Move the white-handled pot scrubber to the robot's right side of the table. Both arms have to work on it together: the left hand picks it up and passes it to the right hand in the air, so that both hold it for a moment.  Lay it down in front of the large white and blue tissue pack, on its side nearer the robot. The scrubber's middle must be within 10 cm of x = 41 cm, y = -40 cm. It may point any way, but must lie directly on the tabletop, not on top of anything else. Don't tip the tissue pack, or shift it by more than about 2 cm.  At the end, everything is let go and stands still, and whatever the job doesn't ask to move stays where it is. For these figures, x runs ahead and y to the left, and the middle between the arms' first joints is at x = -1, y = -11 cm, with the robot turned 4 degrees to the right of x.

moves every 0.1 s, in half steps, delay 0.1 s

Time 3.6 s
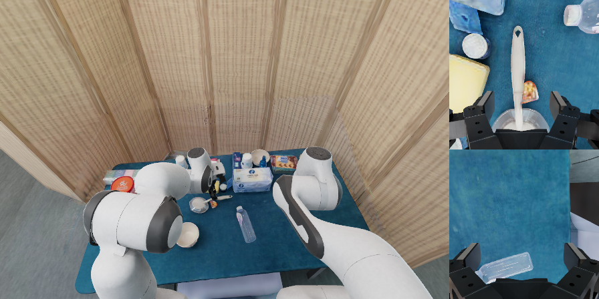C548 R564704351498600497498497400085e564615236 L481745396515599504526500403057e447615303

L535562519500500500491
L542586521
L534594521
L523594518
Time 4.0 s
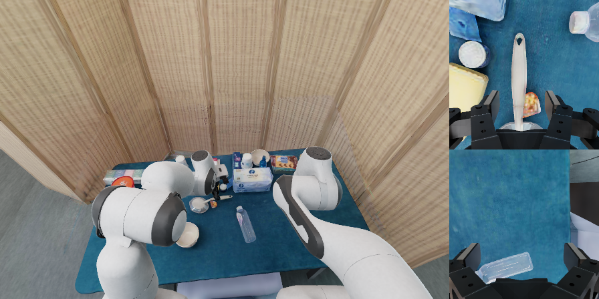C548 R564704351498600497498497400085e564615236 L486754398516599505527500404048e449619309

L511574513
L503554510
L499528508
L500508506
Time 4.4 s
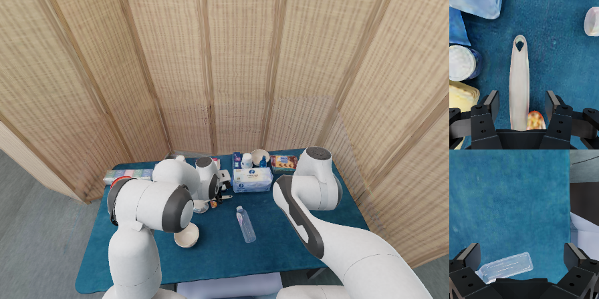C548 R564704351498600497498497400085e564615236 L487765399516599504527499404048e451624317

L500498506
L500494504
L498496502
hold
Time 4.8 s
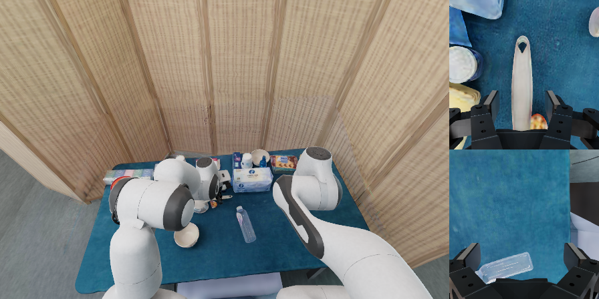C548 R564704351498600497498497400085e564615236 L488765400516599504527500404048e451625318

hold
hold
hold
hold
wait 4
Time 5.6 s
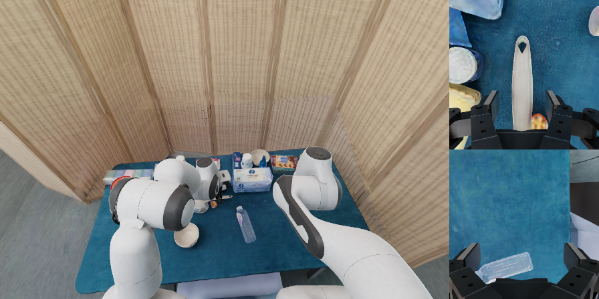C548 R564704351498600497498497400085e564615236 L487765400516599504526500403048e451625318

hold
L498498500500500500460
L498496500500498500460
L498496500500498500460
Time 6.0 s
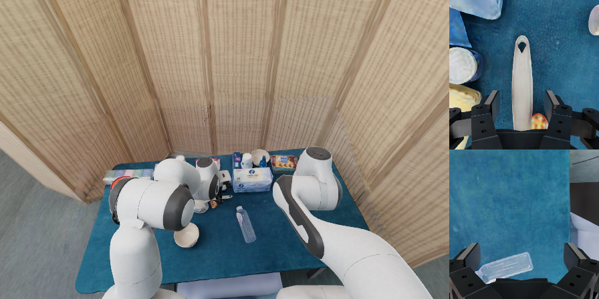C548 R564704351498600497498497400085e564615236 L487765400515599504526500403033e451625318

L498498500500498500467
L498498500500498500480
L498498500500498500481
L498498500500498500481
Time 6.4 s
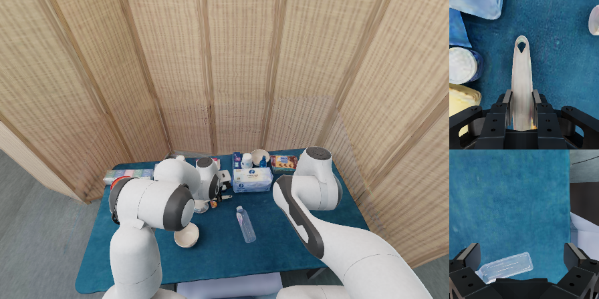C548 R564704351498600497498497400085e564615236 L487765400515599504526500403019e451624318

hold
R491502511500500506473 L498476500
R480506522501498510473 L498456500
R458510549500498524475 L498414498
R438518571499494534491 L496378494
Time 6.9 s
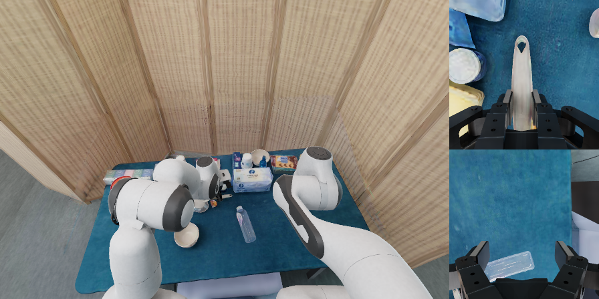C548 R563704353495600499498499400058e565614238 L488762401516599505527501404019e450622315

R418526600496492546500 L503344488498502502490
R406534621496490554500 L509324485498504502490
R399540636493490558500 L539340467500512502490
R398544642493490558500 L568368451500518500490
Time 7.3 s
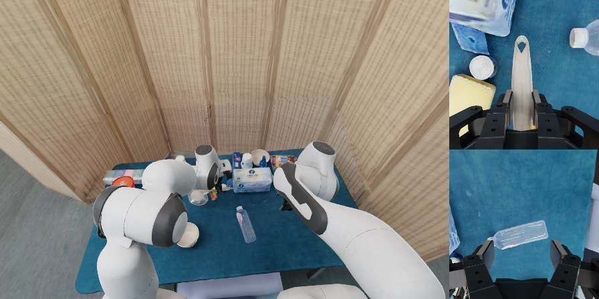C548 R550706366470595500502501400058e567611251 L489739400515599505525501403019e449616303

R401550639494490554500 L593418439498522500490
R401552633496490550500 L602458434496524500490
R409564607497492538500 L589488443496522500490
R413574581498494526500 L574500452496518502490
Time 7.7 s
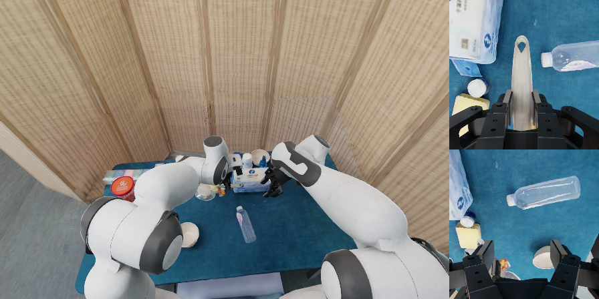C548 R535711383445584497505500400058e567608274 L504727392516599504514502401019e449612294

R426578550499496514500 L549502466496512502490
R432578529499496508500 L532502474496510502490
R443568515 L517502485496506502490
R451560508 L507502493
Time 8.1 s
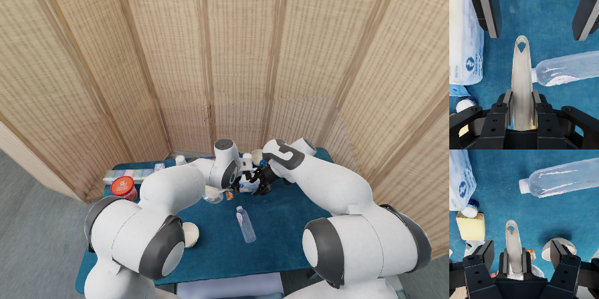C548 R526722388441580495507499400058e564610288 L510727388516599503509501400019e451612293

R463546509 L502500494
R471538508 L502500496
R481526507 L502500496
R487520507 L502500496
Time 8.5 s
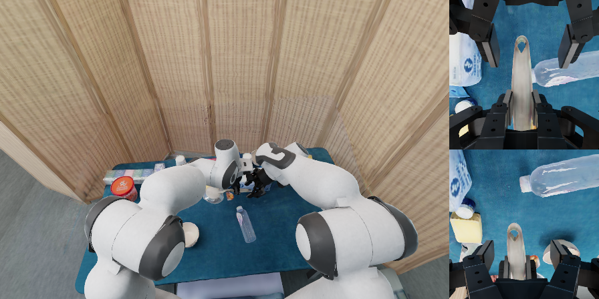C548 R522727388441580494508499400058e562611291 L510727388516599503509501400019e451612293

R490514505 L502500496
R490514505 L502500496
R490514505 L502500498
R490514505
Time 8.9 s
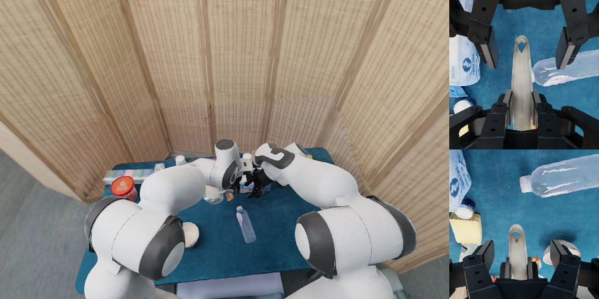C548 R522727388441580494508499400058e562611292 L510727388516599501509500400019e451612293

R492514505
R492514505 L504502500
R492514503 L502504500
R492512503 L502504500
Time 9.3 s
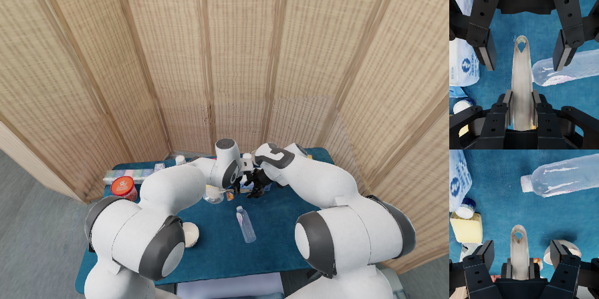C548 R521727388440580495508499400058e562611292 L511727388516599501508500400019e451612293

R494510504
R494510504
R494510504 L500504502
R494510504 L500504502
R494510504
R494508504
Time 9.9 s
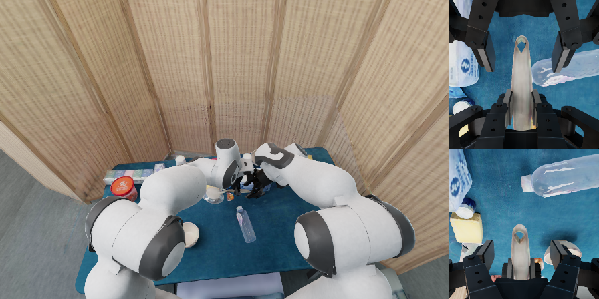C548 R521728388440580495508499400058e561611292 L511727387516599501508500400019e451612293

R496506502
R498502502
hold
hold
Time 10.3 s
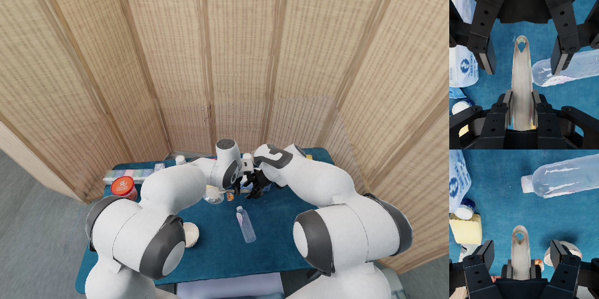C548 R520729388440580495508499400058e561611293 L511727388516599501508500400019e451612294

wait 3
R500498502502500500460
R500498502500500500460
R500500500500500500460
R500500500500500500460
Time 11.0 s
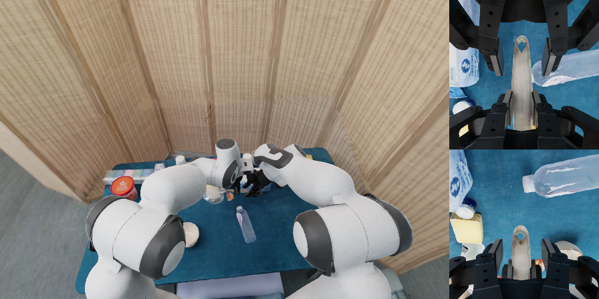C548 R520729389440580495508500400026e561611293 L511727388516599501508500400019e451612294

R500500500500500500474
R500500498500500500482
R500500498500500500482
R500500498500500500482
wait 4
L500500500502500498539
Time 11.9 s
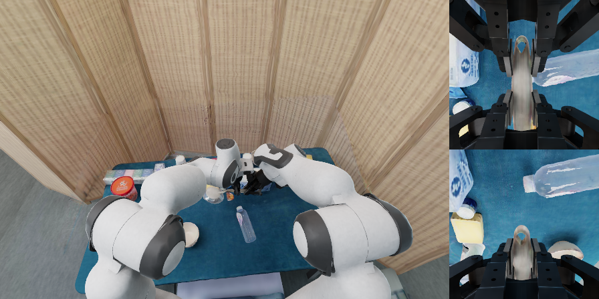C548 R520729389440580496508500400017e561611293 L511727388516599501508500400019e451612294

L500498500502500498539
L500498500500500498539
L500500496500500500531
L488472495500500500519
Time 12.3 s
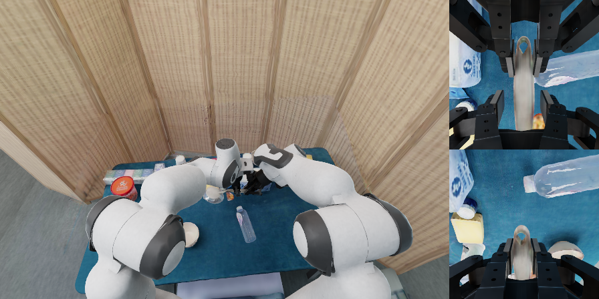C548 R520729389440580496508500400017e561611293 L511727388516599502508500400054e451612293

L476442494500500500508
L446408492
L421382484
R508500497 L405382478
